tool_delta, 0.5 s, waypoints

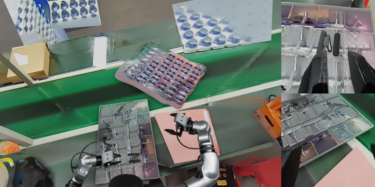R 133 926 293, -80 50 32, 37 1 93, 80. L -124 1017 127, 83 54 15, 20 -4 -98, 23. Camera 1138, -1 90 45, 100 1 0

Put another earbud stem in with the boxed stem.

R500500500500500500500 L311464346554435440499
